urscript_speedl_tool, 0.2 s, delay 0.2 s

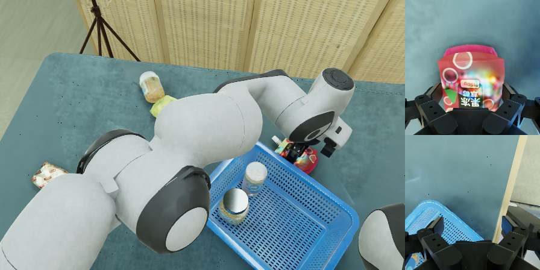R 366 669 125, 0 100 0, 6 0 -100, 85. L 281 830 436, -1 100 -1, -64 -1 -77, 85. Camera 857, 0 86 52, 100 0 0

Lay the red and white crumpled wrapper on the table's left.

speedl(in_tool([0.000, 0.000, 0.000, 0.00, 0.00, 0.00]), a=5) # right
rq_move(1) # right
speedl(in_tool([0.001, 0.003, -0.011, 0.01, -0.01, 0.00]), a=5) # left
rq_move(134) # left
